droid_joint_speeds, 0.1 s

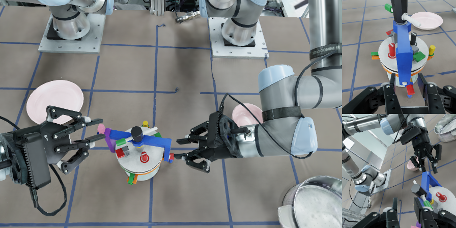R joints 85 -42 33 -28 -46 254, 641 -115 324, -51 75 -41, 73 13 -67, 30. L joints -86 -120 -90 -78 39 -247, 621 75 170, -13 -79 -60, -99 17 -1, 40. Camera 876 14 801, -50 5 -86, 1 100 5

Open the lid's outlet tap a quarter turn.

[-0.11, 0.39, 0.30, 0.26, 0.27, 0.42, 0.66, 0.00, 0.00, 0.00, 0.00, 0.00, 0.00, 0.55]
